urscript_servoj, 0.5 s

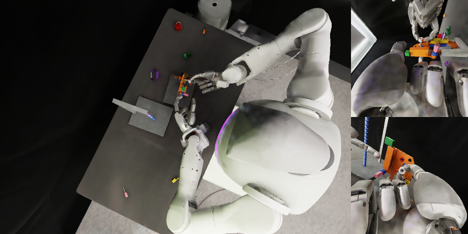R joints 49 -76 3 123 54 -12 18, 398 -165 165, 79 58 20, 4 -38 93, 17, tips -49 -74 197, -47 -98 196, -29 -70 100, -9 -76 95, 8 -85 85. L joints 56 -42 -9 109 -19 -41 20, 368 -73 176, 12 -99 8, 82 5 -57, 58, tips -53 63 197, -51 132 197, -23 78 97, -4 79 90, 17 85 83. Camera 347 107 1089, 4 -9 -100, -90 -44 0
servoj([0.8506, -1.3322, 0.0600, 2.1422, 0.9446, -0.2061, 0.3088]) # right
rq_move(208) # right
set_thumb([-0.049, -0.074, 0.197]) # right
set_index([-0.047, -0.098, 0.196]) # right
set_middle([-0.029, -0.070, 0.100]) # right
set_ring([-0.009, -0.076, 0.095]) # right
set_little([0.008, -0.085, 0.085]) # right
servoj([0.9732, -0.7265, -0.1557, 1.9037, -0.3320, -0.7161, 0.3523]) # left
rq_move(105) # left
set_thumb([-0.053, 0.063, 0.197]) # left
set_index([-0.051, 0.132, 0.197]) # left
set_middle([-0.023, 0.078, 0.097]) # left
set_ring([-0.004, 0.079, 0.090]) # left
set_little([0.017, 0.085, 0.083]) # left

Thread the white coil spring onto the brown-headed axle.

servoj([0.8608, -1.3226, 0.0631, 2.1216, 0.9308, -0.2044, 0.2851]) # right
rq_move(255) # right
rq_move(100) # left
set_thumb([-0.053, 0.064, 0.197]) # left
set_index([-0.051, 0.131, 0.197]) # left
